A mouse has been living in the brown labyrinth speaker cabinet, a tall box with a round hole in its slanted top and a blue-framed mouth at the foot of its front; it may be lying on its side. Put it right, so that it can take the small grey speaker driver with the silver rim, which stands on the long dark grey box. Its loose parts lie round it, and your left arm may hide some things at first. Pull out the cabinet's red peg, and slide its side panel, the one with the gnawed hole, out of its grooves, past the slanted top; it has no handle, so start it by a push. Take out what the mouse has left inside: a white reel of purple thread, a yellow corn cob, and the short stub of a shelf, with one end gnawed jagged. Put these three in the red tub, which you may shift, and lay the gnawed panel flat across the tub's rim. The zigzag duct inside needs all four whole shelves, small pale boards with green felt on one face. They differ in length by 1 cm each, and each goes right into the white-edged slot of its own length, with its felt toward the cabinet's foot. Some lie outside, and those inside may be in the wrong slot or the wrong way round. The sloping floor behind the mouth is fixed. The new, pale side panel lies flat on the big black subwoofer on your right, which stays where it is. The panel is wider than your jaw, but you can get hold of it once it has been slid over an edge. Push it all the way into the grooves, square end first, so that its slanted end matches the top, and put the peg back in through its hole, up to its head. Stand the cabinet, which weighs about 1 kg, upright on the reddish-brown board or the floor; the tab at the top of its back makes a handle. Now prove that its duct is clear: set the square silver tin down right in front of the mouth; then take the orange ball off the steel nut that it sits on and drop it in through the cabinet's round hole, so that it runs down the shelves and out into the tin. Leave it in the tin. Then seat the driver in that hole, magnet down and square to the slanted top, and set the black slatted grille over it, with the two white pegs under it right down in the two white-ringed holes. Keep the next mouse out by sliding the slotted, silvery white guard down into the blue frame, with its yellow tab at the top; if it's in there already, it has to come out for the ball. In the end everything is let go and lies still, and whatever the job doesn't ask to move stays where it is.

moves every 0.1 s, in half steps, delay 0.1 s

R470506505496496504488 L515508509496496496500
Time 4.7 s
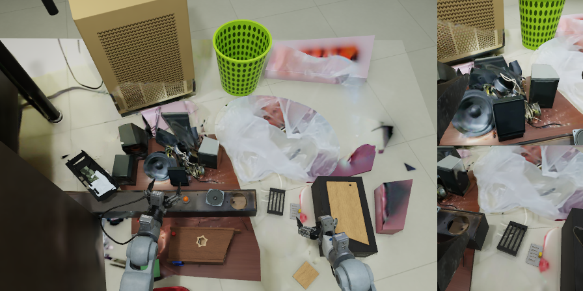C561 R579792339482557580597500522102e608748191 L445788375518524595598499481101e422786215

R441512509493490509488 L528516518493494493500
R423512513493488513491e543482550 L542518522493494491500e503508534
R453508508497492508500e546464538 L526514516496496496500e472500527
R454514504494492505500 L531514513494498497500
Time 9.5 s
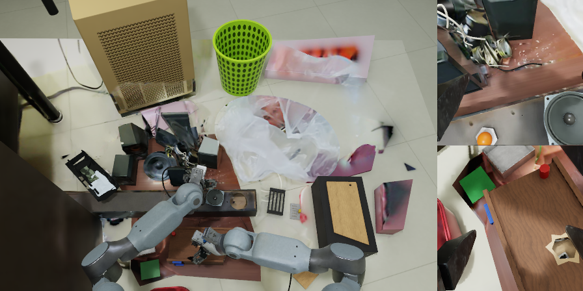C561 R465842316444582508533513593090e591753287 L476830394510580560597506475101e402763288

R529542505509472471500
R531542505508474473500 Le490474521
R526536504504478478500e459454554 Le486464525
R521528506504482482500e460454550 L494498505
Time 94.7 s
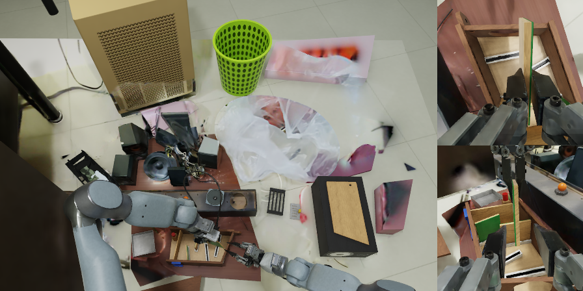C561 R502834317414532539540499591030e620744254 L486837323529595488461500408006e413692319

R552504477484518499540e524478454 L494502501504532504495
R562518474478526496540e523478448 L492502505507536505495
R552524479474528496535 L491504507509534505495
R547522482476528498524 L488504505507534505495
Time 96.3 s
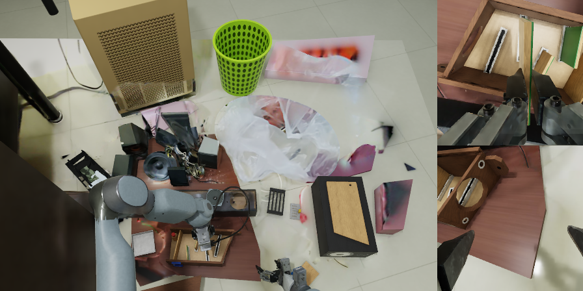C561 R544854303462575554592533519093e629731237 L478840324501599490401500487006e429691322

R533514489484518497500 L505560491
R533514491486518497500 L503576492
R522508494490512499500 L500552500
R522510494490512499500 L498554496e486562499
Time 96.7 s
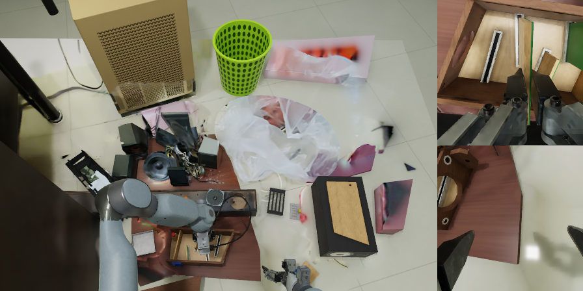C561 R550857301469581550594534505093e629730236 L479851322501599489401500489006e429701323

R528512494486518497500 L501564492e484574495
R532514493484520497500 L504576480
R520508498490512499500 L505550488
R532512497488516497500 L504522500
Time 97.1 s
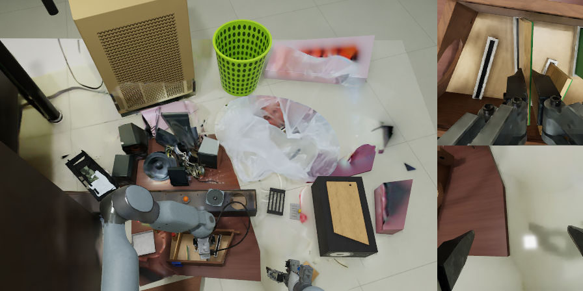C561 R554860299475586545594532491093e629729236 L479863319501599489401500489006e427712322

R547520492480526496500 L500504504e477522494
R555524491477530494500 Le471522493
R554522495477530494500 L504500500
R552524493478528496500 L506500499
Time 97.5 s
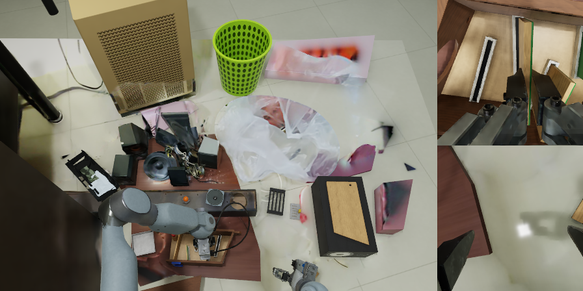C561 R564865295486593533591525468093e629730237 L479864319501599490401500489006e425716321

R552522495478528496500
R556524493477530494500 Le481516494
R552522495477530494500e494518499 Le477518492
R548522496480528496500e494518499
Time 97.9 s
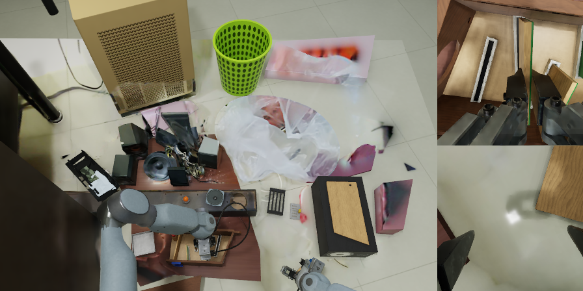C561 R574870292494598518583515446093e628731237 L479864320501599490401500489006e423717321

R542520494482524498500
R536518493484518497500
R522508504494510497500
R519506506496510498500 Le483514493
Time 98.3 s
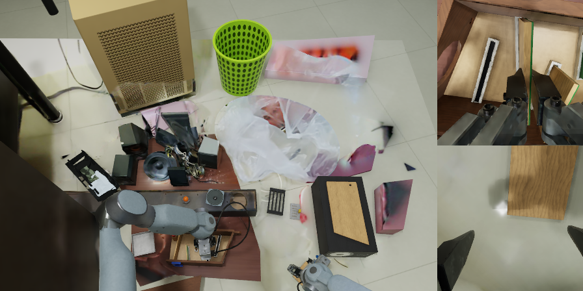C561 R580873290498600508575507435093e627734238 L480864320501599490401500489006e422719320

R516506501494510499500 Le481516492
R518506502494510499500
R514506503494508499500
R516506501494508499500
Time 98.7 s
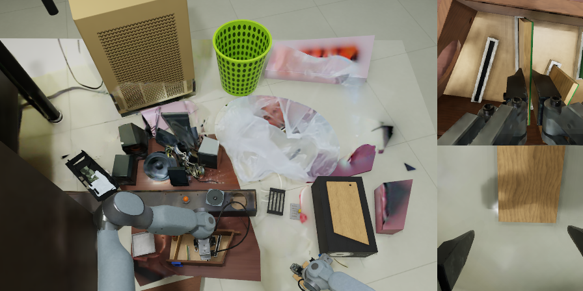C561 R583875289499600503571503430093e627735239 L479864320501599490401500489006e420720320

R514506503494508499500
R516504503494508499500
R509502505498506498500 Le490510495
R507500507 Le490510495
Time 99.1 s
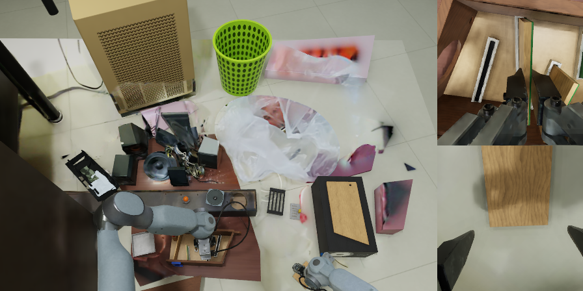C561 R586876288500600499568499427093e626736239 L479864320501600490401500489006e420721319

R501500506
R500498504
R500498504
R500498504
R500498504
R500498504
R500498504
hold
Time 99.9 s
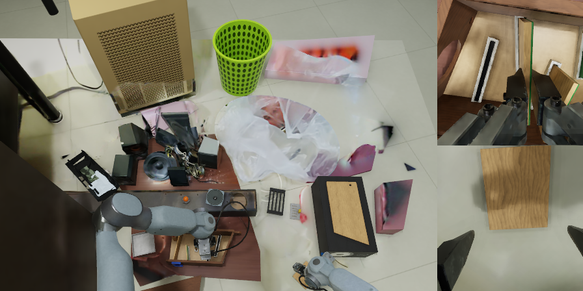C561 R585876289500600500568499426093e626736239 L479864320501599490401500489006e419722319

hold
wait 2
L500504498496500498495
L500508496492500499495
L498508500
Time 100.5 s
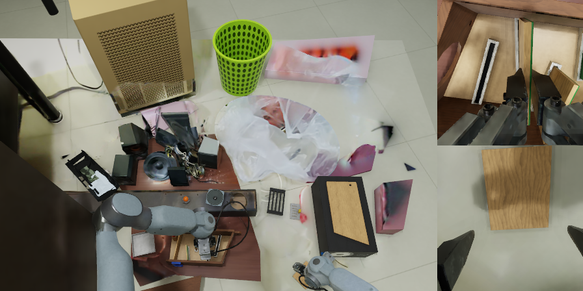C561 R585875289500600500568499426093e626736239 L479864319502599487401500489006e419722319

L500508500
L504508498
L504508498
L502508498e493514495
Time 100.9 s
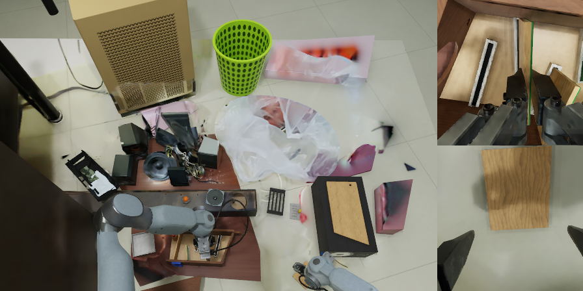C561 R585875289500600500568499426093e626736239 L479866319502599486401500488006e419724319

L502508500e493516495
L500508500
L500508502
L498506504
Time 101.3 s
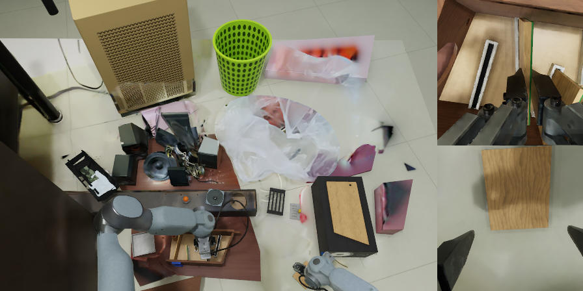C561 R585875289500600500568499426093e626736239 L479867319502599486401500488006e418725318

L499502506504500500495
L500502502510500501495
L500504496514500503495
L499506494514502503495
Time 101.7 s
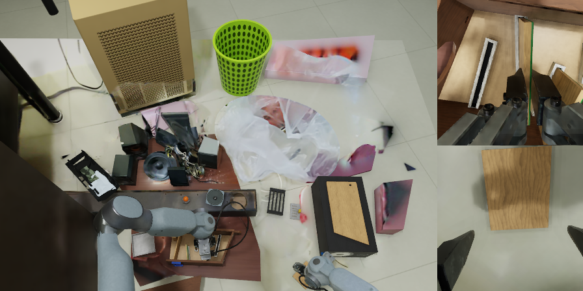C561 R585875289500600500568499426093e626736239 L479868320501600492401500488006e418726318

L499508492514502501495e493514495
L499510492510500501495e491516493
L499512490
L499506494
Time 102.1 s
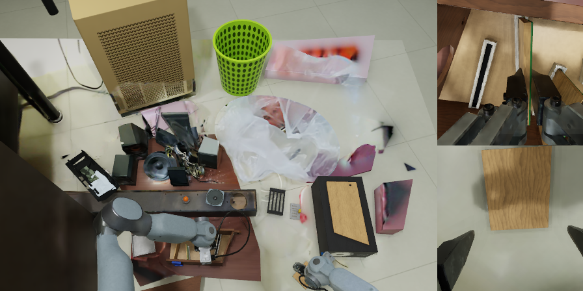C561 R585875289500600500568499426093e626736239 L479869319500600499401500488006e417728317

L500502496
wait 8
L500502498500502500519
L500502498500502500519
L500500498500500500516
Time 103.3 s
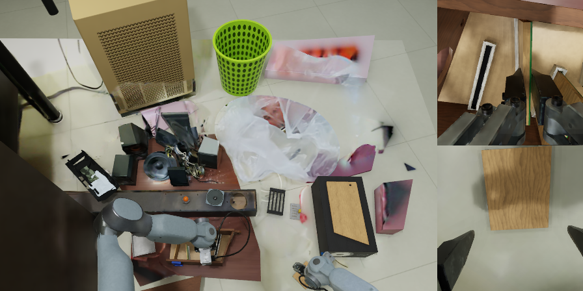C561 R585875289500600500568499426093e626736239 L479870318500600499401500489019e418728317

L502498504500500500505
L503498506
L503498508
L501498508
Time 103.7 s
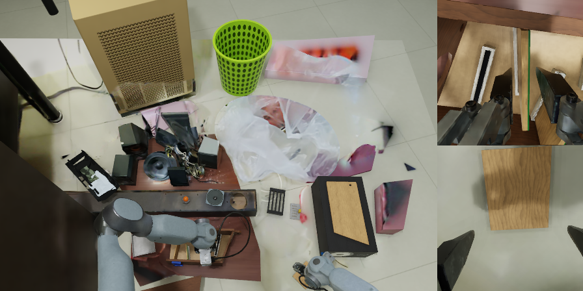C561 R585875289500600500568499426093e626736239 L479870318500600498401500489023e417727317

L499452508
L497406506
L475412508
L452444500
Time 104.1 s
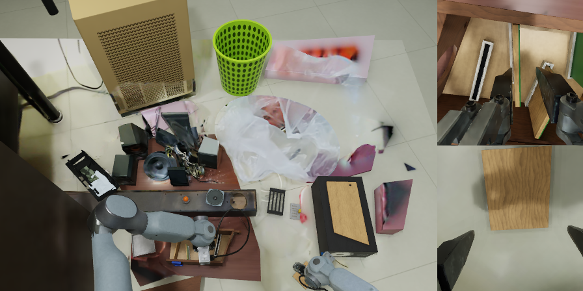C561 R585875289500600500568499426093e626736239 L477858318500600498401500489023e412721317

L435468494502500500500e451450488
L457480496e471462495
L466496499
L466510501
